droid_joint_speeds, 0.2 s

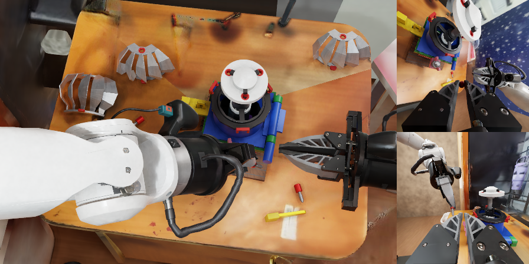R joints -50 -40 4 -62 74 -44 61, 374 -120 175, 18 98 -3, 98 -18 -4, 6. L joints 11 -49 28 -111 -144 -4 16, 355 -56 188, 27 -69 -67, -4 -70 71, 10. Camera 95 19 924, 39 -1 -92, -2 -100 0

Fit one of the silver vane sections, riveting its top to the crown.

[-0.13, 0.03, 0.17, 0.00, -0.04, 0.17, -0.20, 0.93, 0.00, 0.00, 0.00, 0.00, 0.00, 0.00, 0.00, 1.00]
